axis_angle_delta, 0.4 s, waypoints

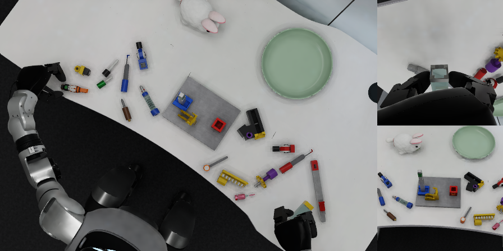R 255 -342 77, 48 -14 -87, 28 96 0, 23, tips -10 59 134, -11 91 131, -47 33 64. L 248 386 30, 16 -48 -87, 95 32 -1, 26, tips 5 64 124, 8 98 131, 44 39 55. Camera 242 -26 1392, 6 4 -100, 50 -87 0

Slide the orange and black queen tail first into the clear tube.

right position: 0.0 0.0 0.0; gripper: 0.0; index: 0.0 0.0 0.0; middle: 0.0 0.0 0.0
left position: 0.3 -1.5 -2.4; rotation: -0.03 0.00 1.00 1.5; gripper: 3.2; index: 0.0 -0.1 0.0
